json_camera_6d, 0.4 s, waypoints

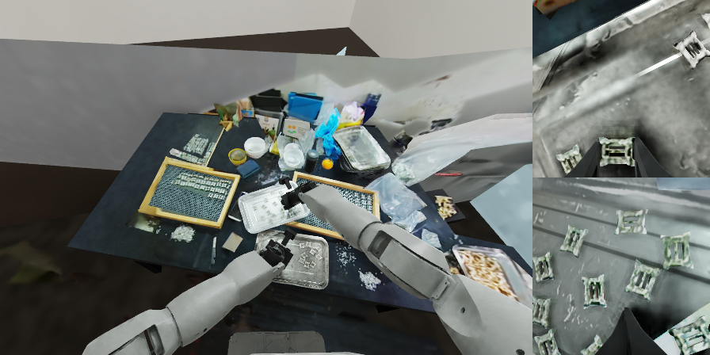R 78 118 1035, -46 29 84, 78 -33 54, 0. L 61 305 908, 21 19 96, 82 50 -28, 25. Base. Camera 943, 1 -59 -81
{"right": {"position": [0.078, 0.118, 1.035], "rotation": [-0.434, -0.898, 0.080, 0.778, -0.328, 0.536], "gripper": 0.000}, "left": {"position": [0.061, 0.305, 0.908], "rotation": [0.532, -0.845, 0.048, 0.820, 0.501, -0.276], "gripper": 0.025}, "base": [0.000, 0.000, 0.000]}

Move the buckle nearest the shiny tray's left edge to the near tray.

{"right": {"position": [0.079, 0.121, 1.036], "rotation": [-0.439, -0.893, 0.101, 0.783, -0.325, 0.531], "gripper": 0.000}, "left": {"position": [0.065, 0.309, 0.911], "rotation": [0.532, -0.846, 0.045, 0.819, 0.500, -0.282], "gripper": 0.014}, "base": [0.000, 0.000, 0.000]}
